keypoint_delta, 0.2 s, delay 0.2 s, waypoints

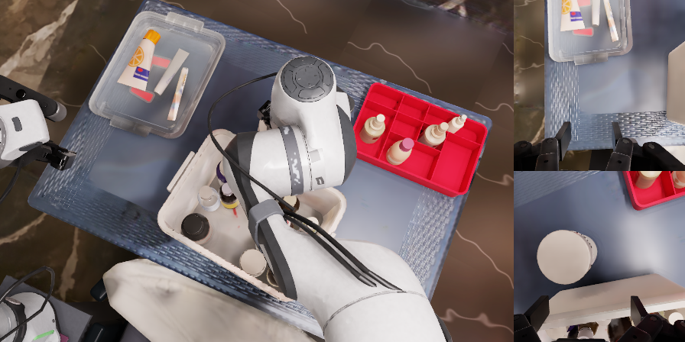R 64 888 297, 0 100 8, 75 5 -66, 88. L -372 821 258, 12 97 21, 90 -1 -44, 48. Camera 1113, 0 97 26, 100 0 0

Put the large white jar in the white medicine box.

R513530576516506496491495472 L501500501502500496494500500
